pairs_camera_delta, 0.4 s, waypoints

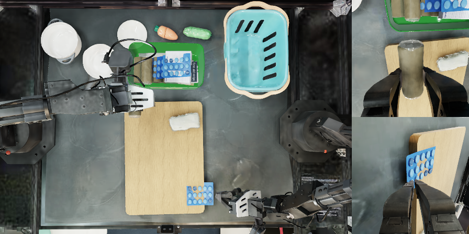R 135 249 814, -74 8 67, -67 0 -74, 0. L -116 -43 717, 11 -6 99, 99 0 -11, 26. Camera 868, 2 -4 -100

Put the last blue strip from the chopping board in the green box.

R: position x=+5 y=-4 z=+6 rotation rx=+0.9 ry=+0.6 rz=-0.1 | L: rotation rx=+0.0 ry=-0.1 rz=-0.1 grip=-11
